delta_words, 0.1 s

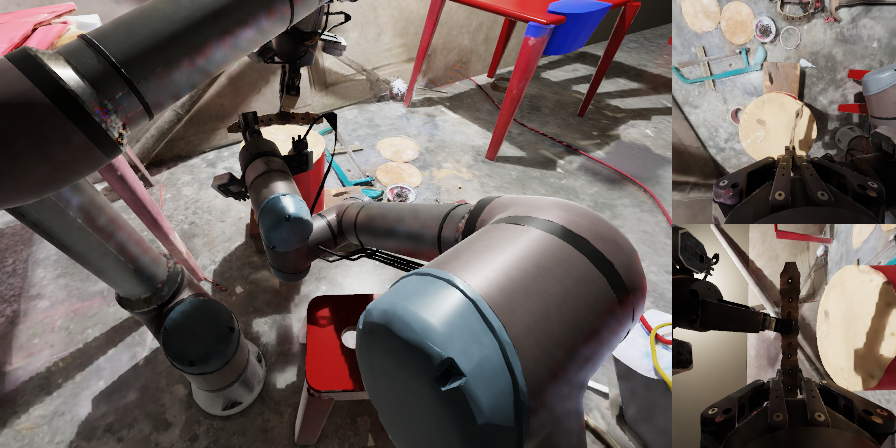R -183 349 602, -38 0 93, -3 100 -1, 25. L -108 342 634, -26 96 -4, 17 0 -99, 2. Camera 733, 0 73 68, 100 0 0

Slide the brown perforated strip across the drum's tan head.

R right 0 tipaway 0 close 21 L tipaway 0 close 2
